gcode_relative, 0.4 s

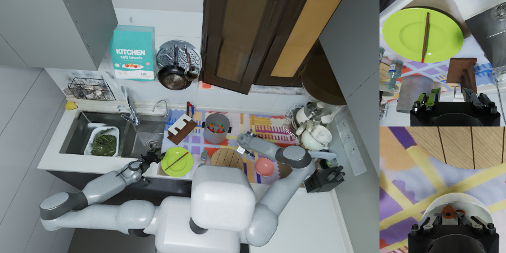R 611 -340 31, 40 -24 -88, 50 87 -1, 26. L 437 238 171, 71 -41 -57, 50 87 0, 45. Camera -89 42 1349, 52 3 -85, 9 -100 2

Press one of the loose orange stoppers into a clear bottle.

T1 G91 G1 X-0.3 Y2.6 Z27.7 A-0.1 B0.1 C0.2 S15.5
T2 G91 G1 X0.0 Y0.0 Z0.0 A0.0 B0.0 C0.0 S46.1
